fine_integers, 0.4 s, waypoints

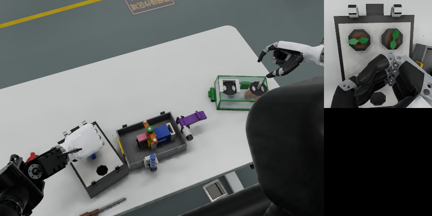R 437 -354 243, 16 95 -28, 99 -16 0, 53, tips -69 105 189, -74 179 204, -73 119 151, -92 124 140, -112 129 130. L 471 199 81, 13 -5 -99, 19 -98 7, 12, tips 49 119 184, 52 168 194, 53 126 143, 74 131 135, 94 134 126. Camera -26 173 968, 51 -22 -83, -39 -92 0
43670,-35423,24271,-15541,-13133,-11619,5338,-6852,10532,18887,-7398,17893,20418,-7271,11912,15120,-9218,12367,14009,-11180,12857,13005,47064,19887,8087,30621,2950,1885,1172,4907,11887,18429,5227,16833,19435,5307,12623,14336,7401,13087,13491,9445,13436,12632

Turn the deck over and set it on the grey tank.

43666,-35443,24259,-15541,-13135,-11617,5571,-6848,10585,18874,-7413,17813,20426,-7271,11912,15119,-9218,12367,14009,-11179,12857,13003,47186,22199,12756,30438,4092,1705,0,4906,11890,18429,5226,16802,19429,5306,12623,14336,7400,13086,13490,9445,13436,12632
